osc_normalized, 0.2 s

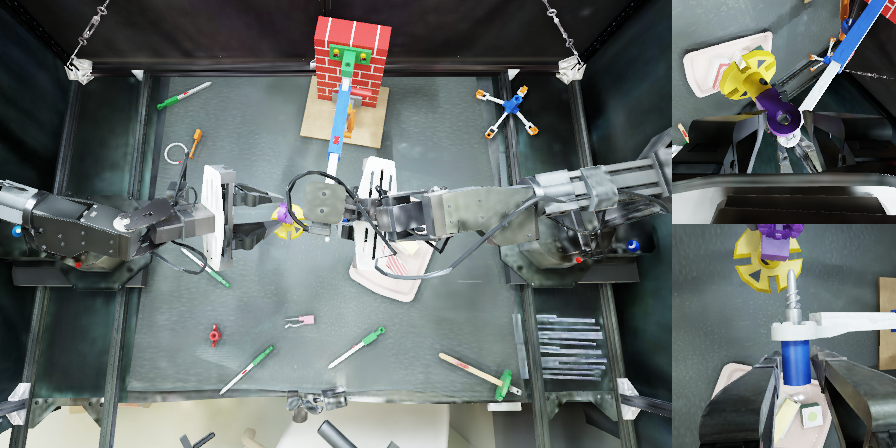R -6 -27 269, 22 48 -85, 97 -12 19, 18. L 1 74 265, 32 -75 -58, 80 -12 59, 30. Camera -165 -10 877, 23 -1 -97, -1 -100 1

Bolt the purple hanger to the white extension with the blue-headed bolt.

[0.000, 0.000, 0.000, 0.000, 0.000, 0.000, 1.00, 0.004, -0.032, 0.003, 0.000, 0.000, 0.000, 1.00]
